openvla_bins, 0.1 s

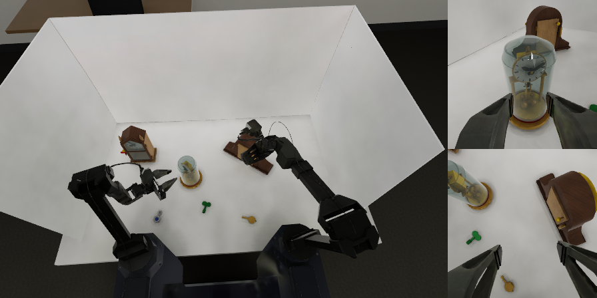R 103 22 955, -36 18 92, 79 -46 40, 66. L -229 119 1063, 78 -37 51, 60 68 -42, 39. Camera 1092, -2 -53 -85

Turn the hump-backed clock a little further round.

134 117 138 117 137 116 254 128 128 128 128 128 128 149
